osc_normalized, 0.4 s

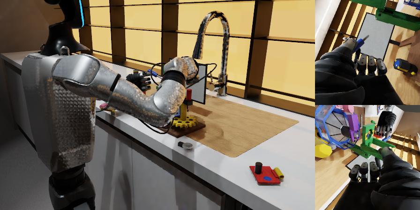R 386 -25 181, -5 94 -35, -100 -2 7, 17, tips -5 -80 140, -4 -113 142, 3 -82 91, 19 -84 92, 32 -91 85. L 403 120 157, 50 -68 53, 86 43 -26, 13, tips -1 89 135, -1 117 138, 6 89 85, 19 95 84, 32 100 78. Camera -221 -670 378, 60 73 -33, 77 -64 0

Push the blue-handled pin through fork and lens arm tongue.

[0.000, 0.000, 0.000, 0.000, 0.000, 0.000, 1.00, 0.000, 0.000, 0.000, 0.000, 0.000, 0.000, 0.000, 0.000, 0.000, 0.000, 0.000, 0.000, 0.000, 0.000, 0.000, 0.070, -0.125, -0.089, -0.325, 0.221, -0.178, 1.00, 0.000, 0.000, 0.000, 0.000, 0.000, 0.000, 0.000, 0.000, 0.000, 0.000, 0.000, 0.000, 0.000, 0.000, 0.000]
